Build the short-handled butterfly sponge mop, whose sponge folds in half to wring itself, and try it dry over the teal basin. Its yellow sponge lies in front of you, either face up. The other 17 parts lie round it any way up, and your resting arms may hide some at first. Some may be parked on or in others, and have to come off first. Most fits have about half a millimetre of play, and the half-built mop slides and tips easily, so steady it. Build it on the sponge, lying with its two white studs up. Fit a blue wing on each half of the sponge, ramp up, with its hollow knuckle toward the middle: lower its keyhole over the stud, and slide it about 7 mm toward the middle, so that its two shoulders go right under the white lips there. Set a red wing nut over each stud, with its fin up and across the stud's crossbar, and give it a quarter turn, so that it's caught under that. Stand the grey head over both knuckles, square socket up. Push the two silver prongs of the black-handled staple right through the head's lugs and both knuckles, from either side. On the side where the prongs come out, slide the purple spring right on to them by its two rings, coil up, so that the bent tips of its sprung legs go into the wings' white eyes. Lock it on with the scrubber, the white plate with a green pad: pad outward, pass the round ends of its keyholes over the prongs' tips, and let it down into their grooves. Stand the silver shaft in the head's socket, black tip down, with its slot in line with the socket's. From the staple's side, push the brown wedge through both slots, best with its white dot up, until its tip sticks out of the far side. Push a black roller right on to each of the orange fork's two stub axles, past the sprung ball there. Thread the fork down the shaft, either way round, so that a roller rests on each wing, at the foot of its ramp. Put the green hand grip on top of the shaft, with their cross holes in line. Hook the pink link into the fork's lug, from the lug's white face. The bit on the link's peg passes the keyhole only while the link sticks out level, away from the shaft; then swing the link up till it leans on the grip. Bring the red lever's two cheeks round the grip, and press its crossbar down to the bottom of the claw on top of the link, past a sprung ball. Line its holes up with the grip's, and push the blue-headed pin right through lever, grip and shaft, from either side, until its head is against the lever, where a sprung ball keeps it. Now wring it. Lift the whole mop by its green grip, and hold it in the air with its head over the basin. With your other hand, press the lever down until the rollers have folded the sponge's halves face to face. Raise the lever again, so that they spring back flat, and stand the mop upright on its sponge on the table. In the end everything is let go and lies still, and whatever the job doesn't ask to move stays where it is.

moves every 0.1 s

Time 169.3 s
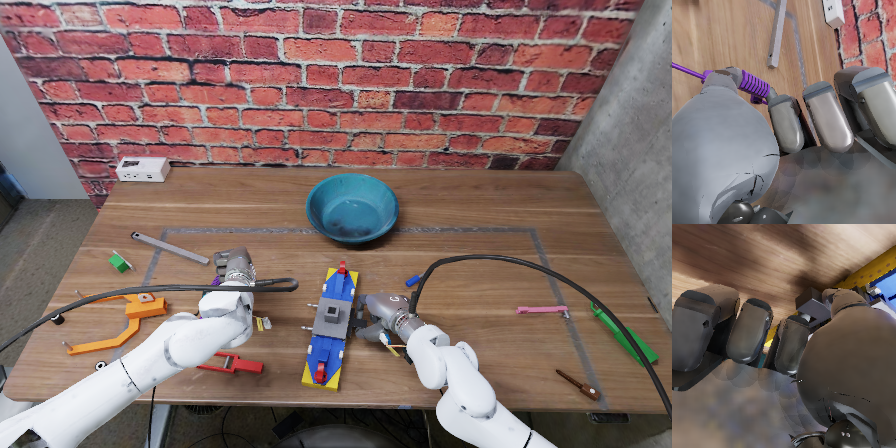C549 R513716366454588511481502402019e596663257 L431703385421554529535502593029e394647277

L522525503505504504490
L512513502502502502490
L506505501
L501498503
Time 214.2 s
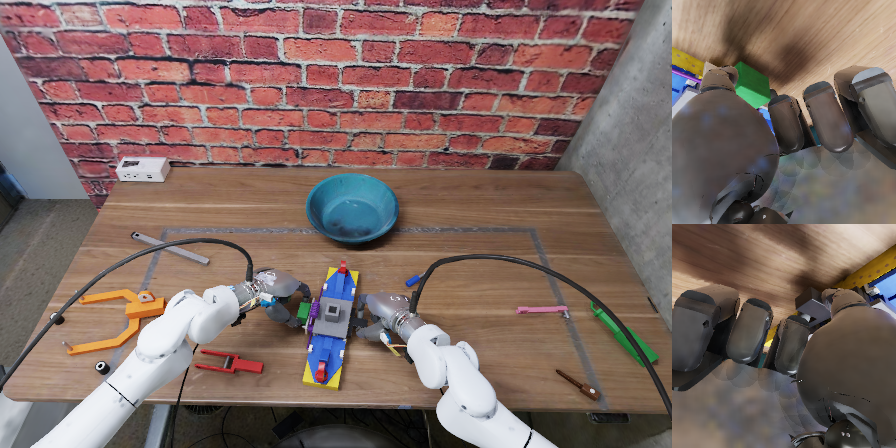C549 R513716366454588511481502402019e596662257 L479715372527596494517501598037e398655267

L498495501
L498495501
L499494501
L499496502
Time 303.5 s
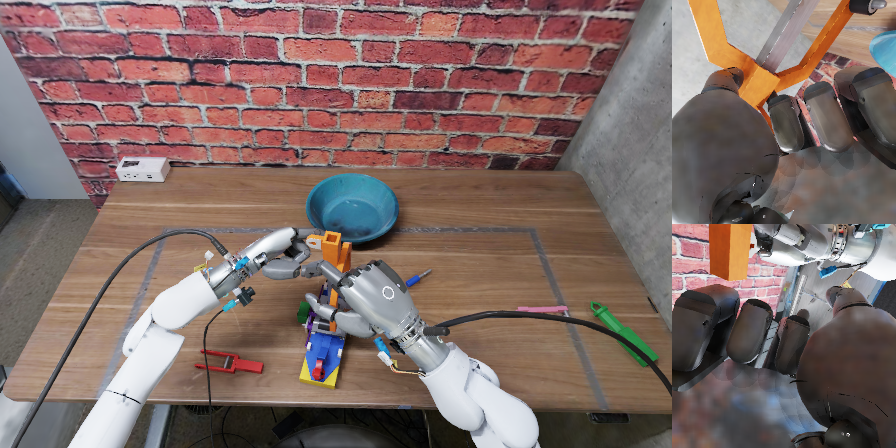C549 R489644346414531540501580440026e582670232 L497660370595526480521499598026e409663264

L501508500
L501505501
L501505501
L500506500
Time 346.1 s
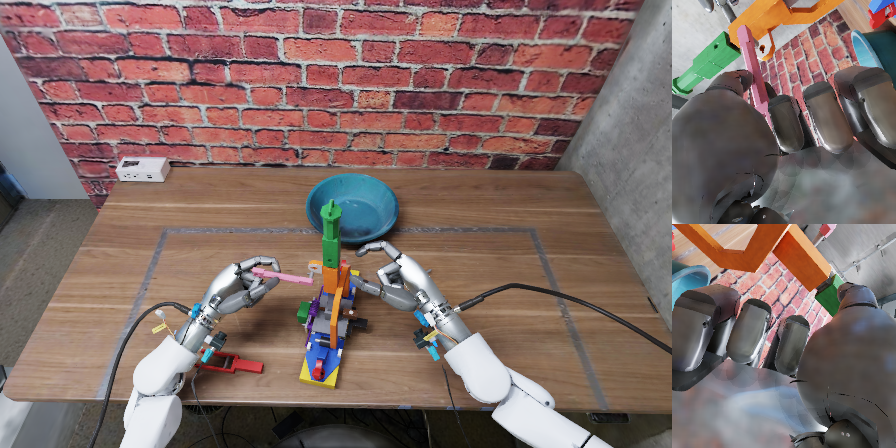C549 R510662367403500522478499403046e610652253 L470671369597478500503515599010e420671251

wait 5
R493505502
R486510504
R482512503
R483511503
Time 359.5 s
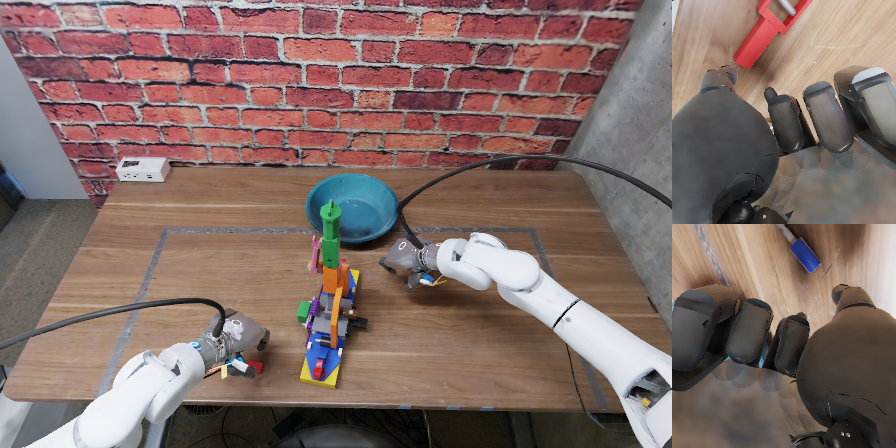C549 R539709392510599513553505415036e606635289 L457710343498600502516499599037e377631248

R506512506502495486500e492495513
R503506504502498493500
R501502501 Le502505496
Le502505496
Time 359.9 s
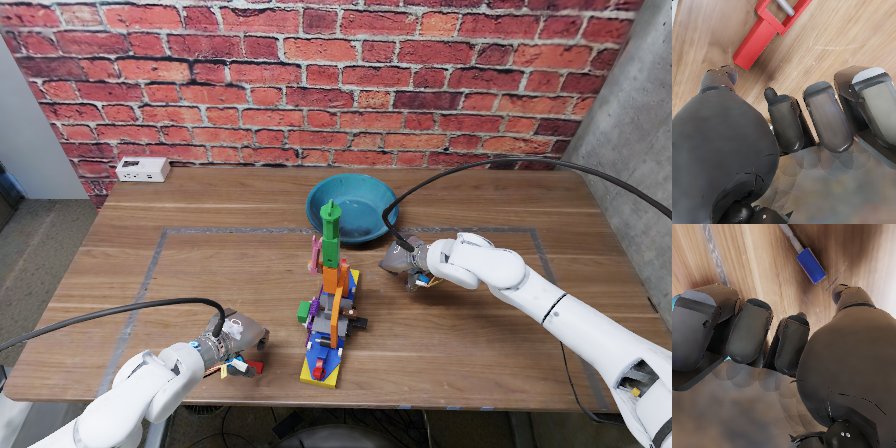C549 R541712394521596515557501418036e604634293 L457710343498600502516499599037e378632248

hold
hold
hold
L495507502
L490515503499501499500
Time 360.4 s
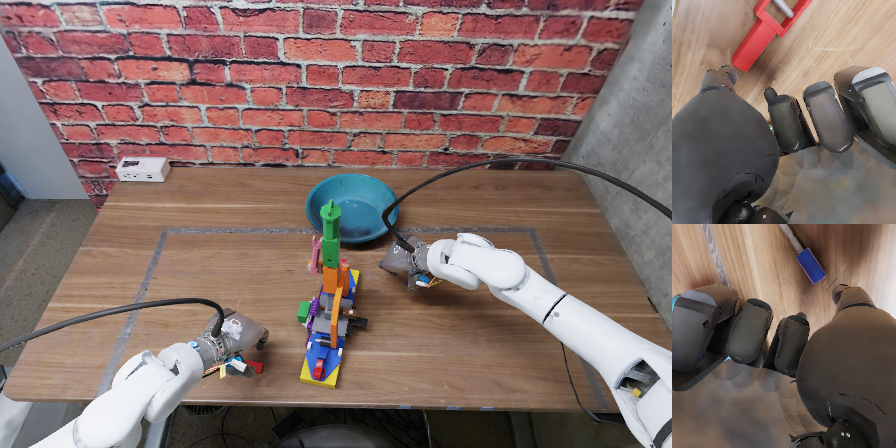C549 R541712393521596516557501418036e604634292 L456711344499600502516499599037e378633247

L487519502
L487517502499500499500e503507494
L491513501e504509493
L495511501
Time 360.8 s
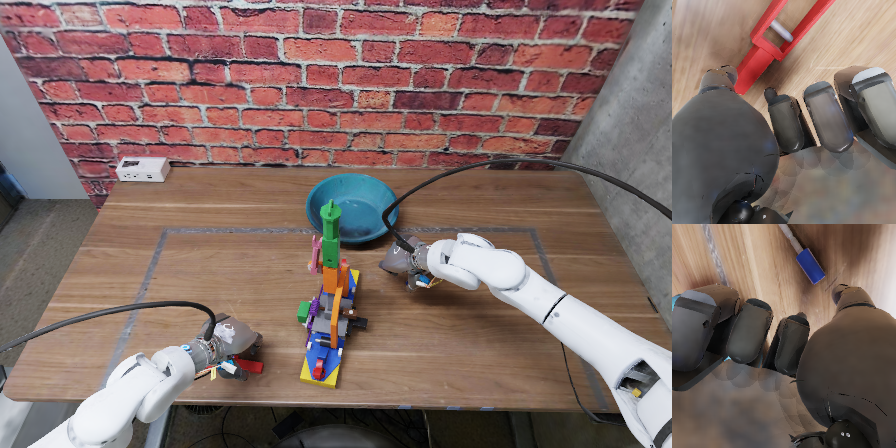C549 R541712393522596515557501418036e605634292 L452717344500600500517500599037e379635245

L497510501
L499509500
L500506501
L501505502
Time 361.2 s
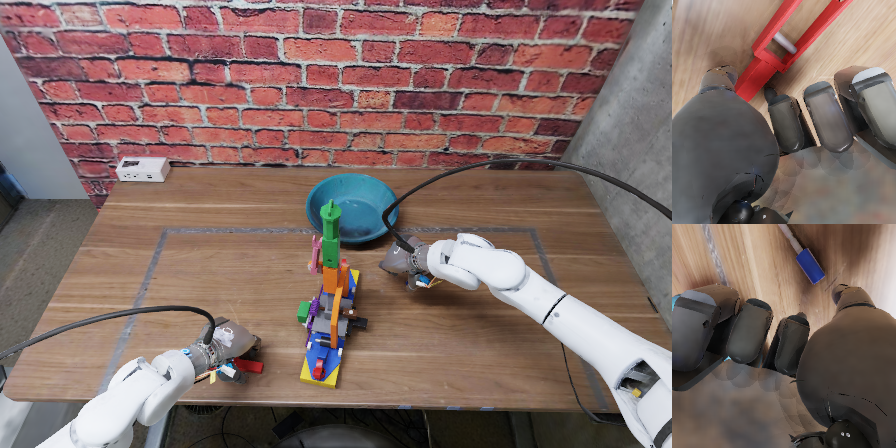C549 R541712393522596515557501418036e605634292 L451721344500600500516500599037e379636245

L501506502
L501505502
L501503502
L500500500
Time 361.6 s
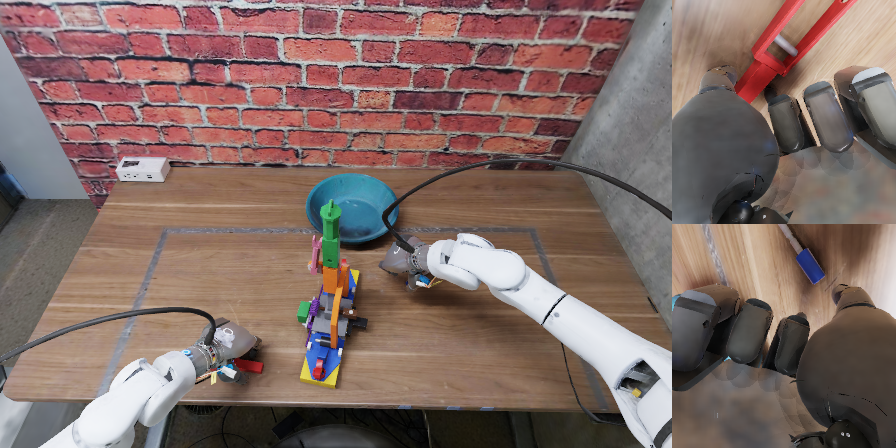C549 R541712393522596515557500418036e605634292 L451722344500600500517500599037e380637245

hold
L500495499
L500495499
L500497500
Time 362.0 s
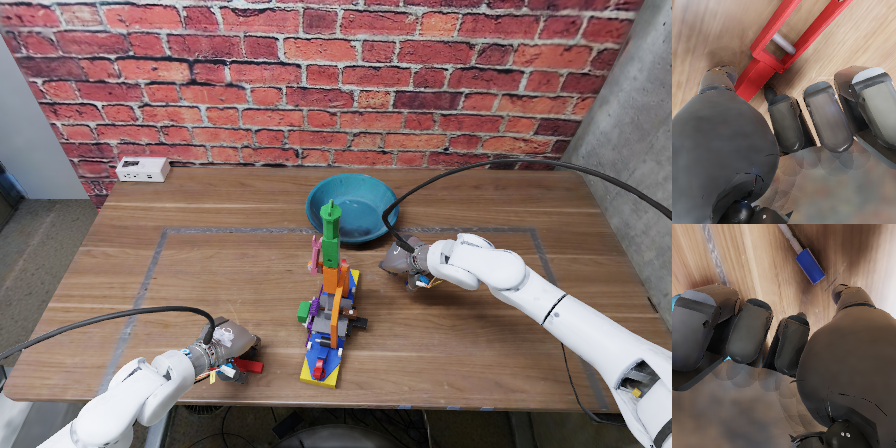C549 R541712393522596515557500418036e605634292 L451721344500600501517499599037e379636244

hold
hold
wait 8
L502498500500500500488
L503497501500500500488
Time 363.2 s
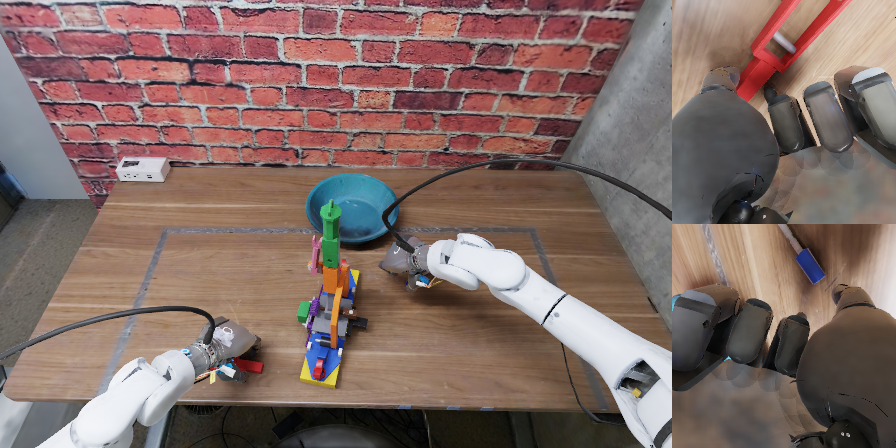C549 R541712393522596515557500418036e605634292 L452721344501600500516499599033e379636244

L502497501500500500495
L501498502
L500500501
L500501501
L500502501
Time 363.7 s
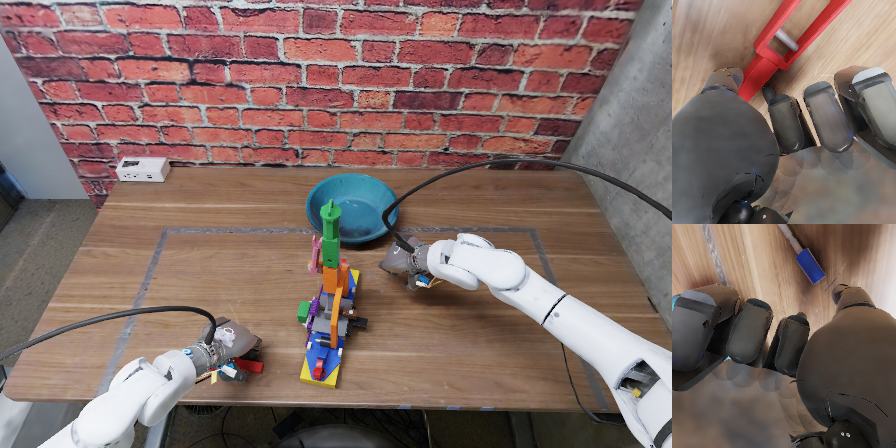C549 R541712393522596515557500418036e605634292 L452721344501600500517500599027e379636245

L499502502
L499502502
L499502502
L500501502
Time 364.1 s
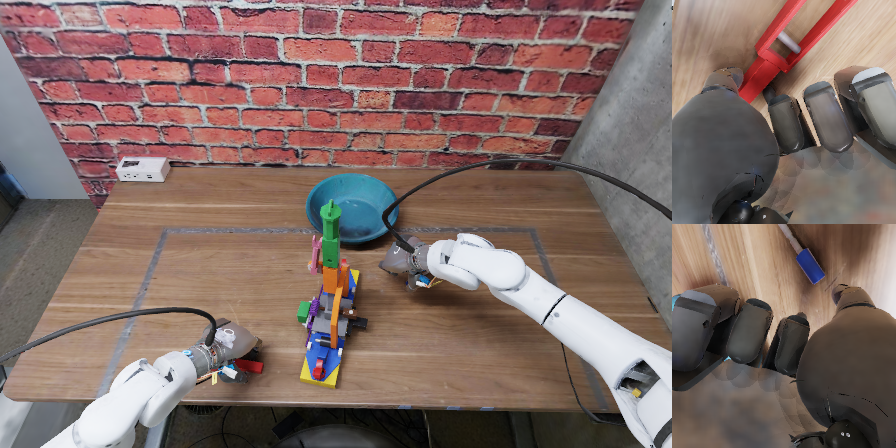C549 R541712393522596515557500418036e605634292 L452721344501600500516500599027e380637244

L499500502
L499500502
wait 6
L500500501500500500473
L500500500500500500473
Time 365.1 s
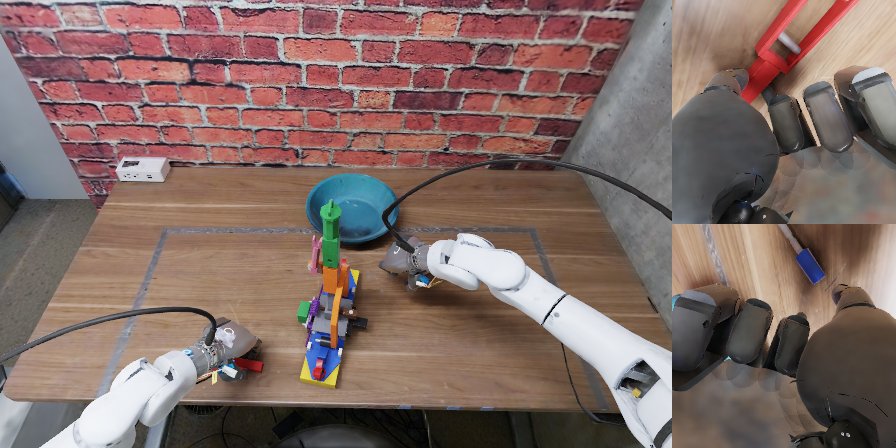C549 R541712393522596515557500418036e605634292 L452722344501600500516500599017e380637245

L500500500500500500485
L500500500500500500485
L500500500500500501485
hold
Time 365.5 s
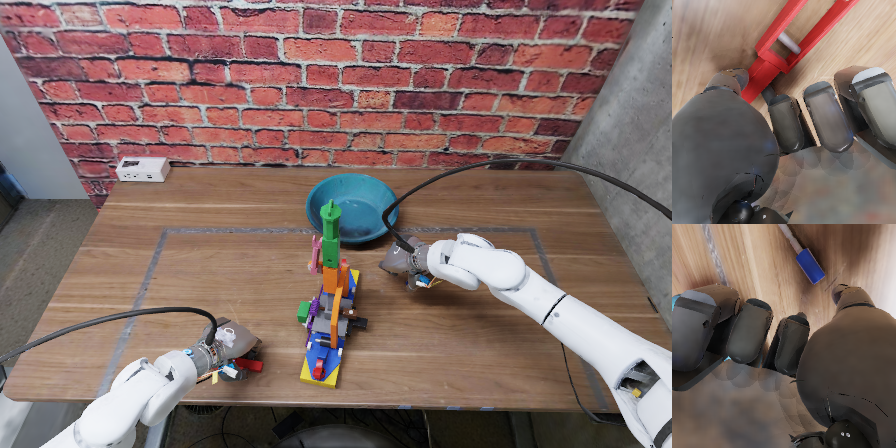C549 R541712393522596515557500418036e605634292 L452722344500600501517500599017e380637245

hold
hold
hold
L500500499500500500514
L500500499500500499509
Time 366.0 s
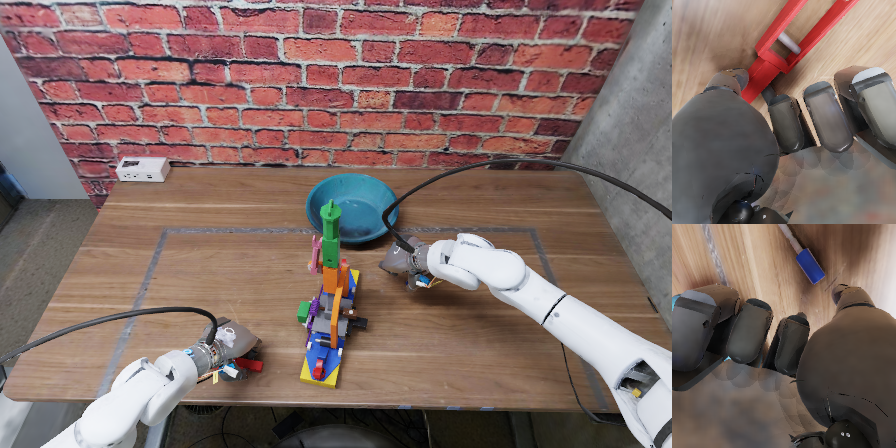C549 R541712393522596515557500418036e605634292 L452721345500600501516499599020e380637245

L500500500500500500506
hold
hold
hold
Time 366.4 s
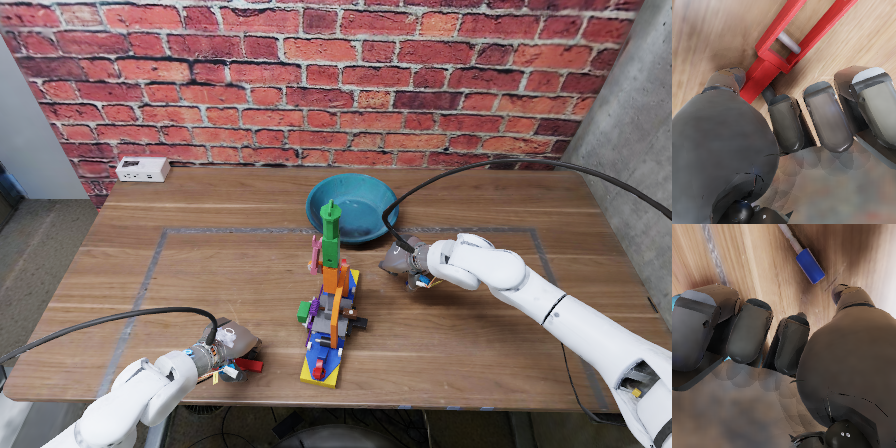C549 R541712393522596515557500418036e605634292 L452722344500600500517500599022e380637245

hold
L500501500
hold
L500502500
hold
L500502500
hold
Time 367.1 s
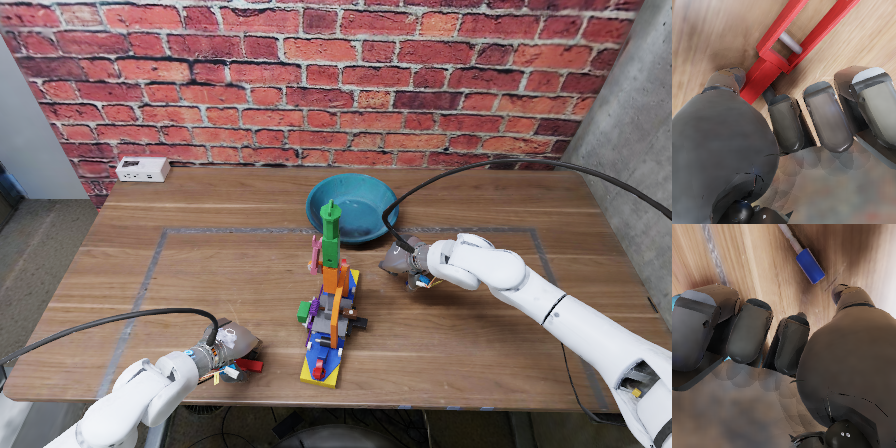C549 R541712393522596515557500418036e605634292 L452722344500600500517500599022e380638245

hold
hold
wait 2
L499500500500500499477
L499500500500500499477
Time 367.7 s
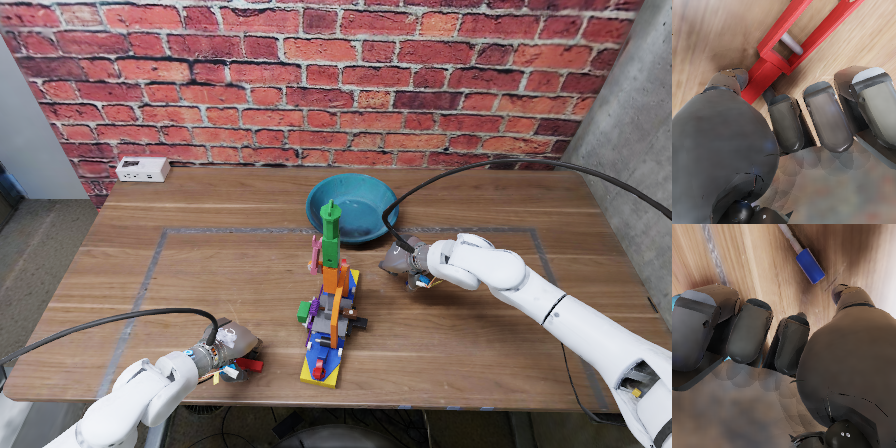C549 R541712393522596515557500418036e605634292 L452722345500600501516499599018e380638245

L499501499499500500485
L500501498499500500485
L500501499500500500485
hold
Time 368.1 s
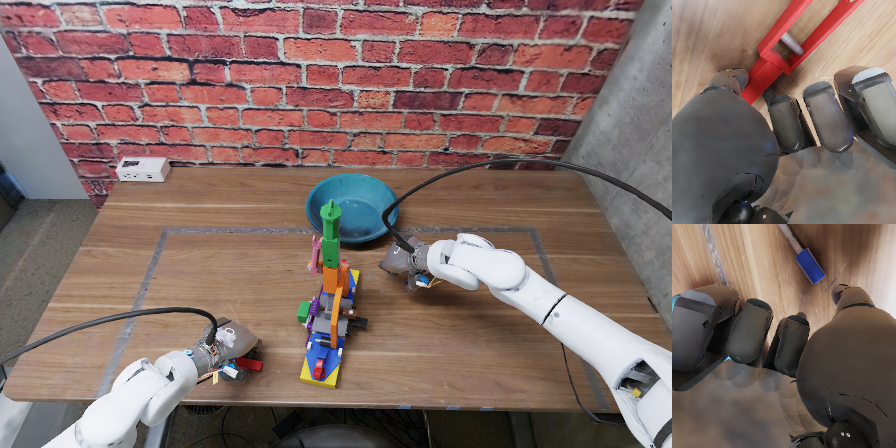C549 R541712393522596515557500418036e605634292 L452722345500600501516499599018e380638245

hold
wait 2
R506504505500500499500
R512508509501501498500
R515511512502502497500
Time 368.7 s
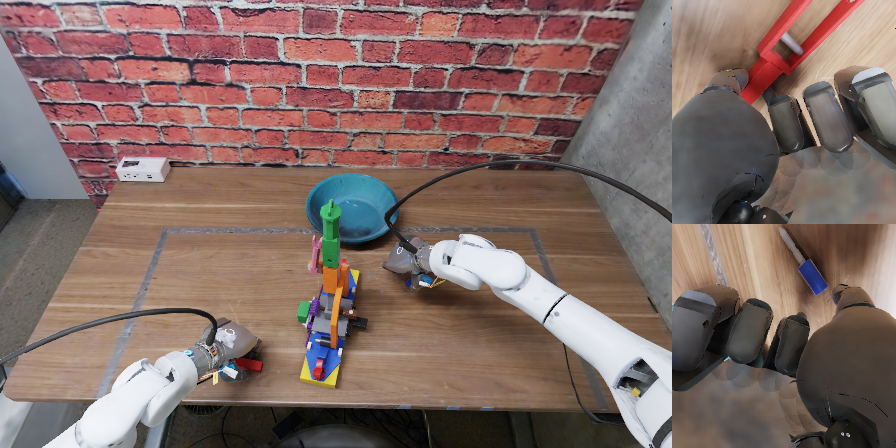C549 R544714395523596516556500417036e604634293 L452722345500600501516499599018e380638245

R512510511502502498500
R507507507
R504507504
R502508504
